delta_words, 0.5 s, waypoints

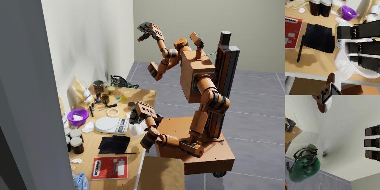R -10 807 2036, -77 64 -5, -23 -36 -90, 114, tips -129 -30 147, -227 -162 111, -203 -195 109, -175 -220 96. L 1 1115 1249, -32 90 -31, -82 -9 57, 20, tips -134 60 128, -141 112 120, -106 125 106, -63 131 103. Camera 1223, 0 56 83, 100 0 0

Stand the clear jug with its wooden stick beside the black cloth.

R tipaway 0t500500500i500500500m500500500r500500500 L right 1 up 3 near 1 tipaway 4 tipleft 3 open 25t501500500i496505507m489515519r473531512
